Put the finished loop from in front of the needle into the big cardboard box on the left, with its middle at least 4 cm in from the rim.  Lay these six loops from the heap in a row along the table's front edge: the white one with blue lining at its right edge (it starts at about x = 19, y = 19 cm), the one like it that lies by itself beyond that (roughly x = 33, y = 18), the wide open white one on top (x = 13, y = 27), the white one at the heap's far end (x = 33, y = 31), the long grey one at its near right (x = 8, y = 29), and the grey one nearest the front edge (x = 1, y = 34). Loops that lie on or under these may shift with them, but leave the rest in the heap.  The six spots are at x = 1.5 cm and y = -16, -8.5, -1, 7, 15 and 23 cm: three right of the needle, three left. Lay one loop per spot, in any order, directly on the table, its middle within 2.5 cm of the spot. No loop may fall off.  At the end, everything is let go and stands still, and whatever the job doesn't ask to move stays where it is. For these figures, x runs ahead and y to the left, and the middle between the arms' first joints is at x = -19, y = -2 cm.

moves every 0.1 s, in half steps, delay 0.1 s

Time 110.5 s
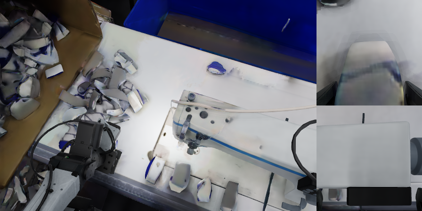C565 R590630272516588544594500465098 L458702300511591540592506462070

L494402473
L504420501496490501500
L516450526490482501500
L523472549488474502500
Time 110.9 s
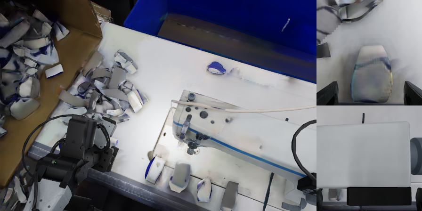C565 R590630272516588544594500465098 L460688302512589543593505464070

L525476568492468502500
L525462589503464503500
L527452603511464501500
L519458582515472500500
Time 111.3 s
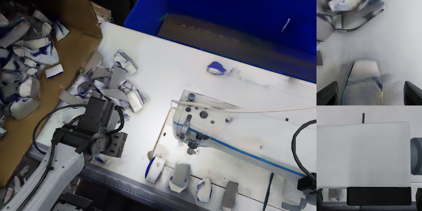C565 R590630272516588544594500465098 L464689309507594534596503473070

L517464578513470500495
L520466580509470503495
L527462596507468504500
L519466578509474503500
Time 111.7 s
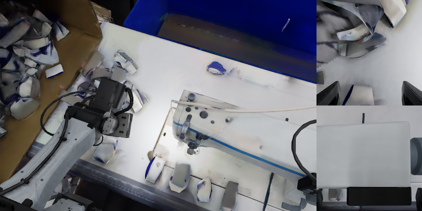C565 R590630272516588544594500465098 L467686320503594535599502486066

L512468574509470503500
L511472576507468504500
L515472592506464505500
L510478566504472505500
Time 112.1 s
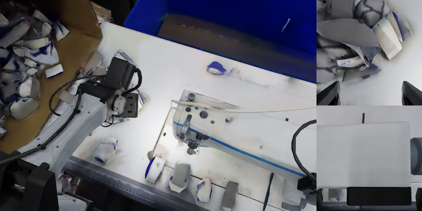C565 R590630272516588544594500465098 L471683333499593537600501499066

L502480562502470506500
L498484563500468506500
L497484580500464506500
L492488584498460507500
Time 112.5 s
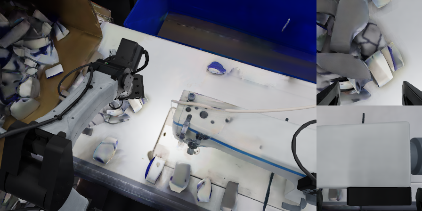C565 R590630272516588544594500465098 L475681347495592538599500513066

L481490581498456507500
L475490575496456507500
L470494572496456507500
L470496572494456508500
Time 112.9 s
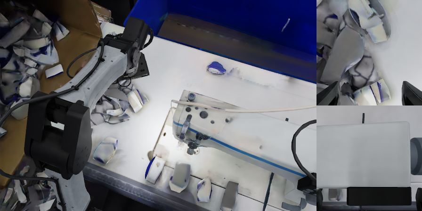C565 R590630272516588544594500465098 L475680362490593537595498531066

L470498566494458508500
L467506558492460509500
L467510543492464509500
L469514535491468511500
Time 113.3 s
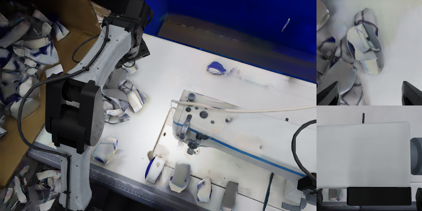C565 R590630272516588544594500465098 L474681376486593535588495547066

L470514526491472511500
L473510514491478511500
L474514504493482511500
L472518496493486512500
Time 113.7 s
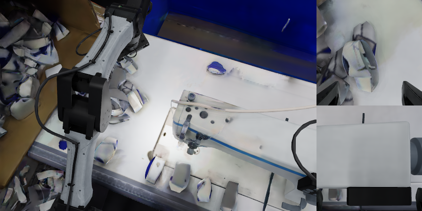C565 R590630272516588544594500465098 L473682382484593533584495554066

L474520495493490512500
L477524499493492512500
L477526501495492512500
L478524504497492511500
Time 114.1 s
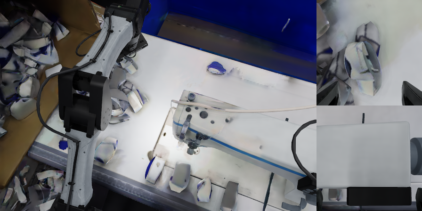C565 R590630272516588544594500465098 L472684382483594531583497556066

L478518504497492511500
L480516502497492511500
L482514501497492511500
L482506501499494511500
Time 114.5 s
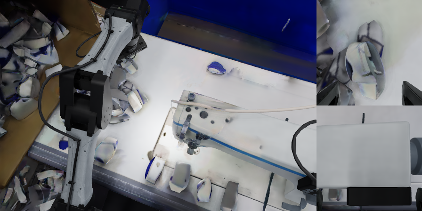C565 R590630272516588544594500465098 L471687382482594529582498557066

L482504503499494511500
L484502503499494511500
L485502500498494509500
L489502497500496506500
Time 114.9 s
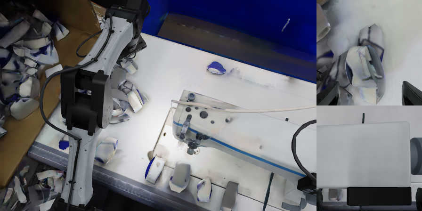C565 R590630272516588544594500465098 L470687383480593530581499558066

L492500494
L496502495
L498502494
L500502494
